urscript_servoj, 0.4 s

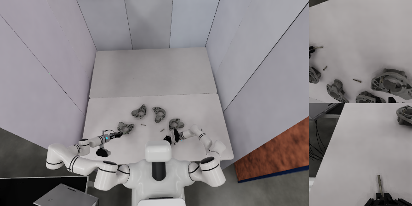R joints 30 106 -119 -45 -82 -60 75, 278 -51 17, -5 70 -71, 100 7 0, 8. L joints -21 -47 160 96 164 -13 274, 326 270 143, 47 -48 -74, 26 88 -40, 19. Camera -110 17 1386, 48 -1 -88, -3 -100 -1
servoj([0.5303, 1.8552, -2.0856, -0.7941, -1.4324, -1.0417, 1.3076]) # right
rq_move(222) # right
servoj([-0.3618, -0.8215, 2.7927, 1.6828, 2.8616, -0.2325, 4.7752]) # left
rq_move(179) # left

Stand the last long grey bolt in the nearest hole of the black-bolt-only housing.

servoj([0.5374, 1.7059, -2.0995, -1.1519, -1.5555, -0.9766, 1.2464]) # right
rq_move(255) # right
rq_move(175) # left
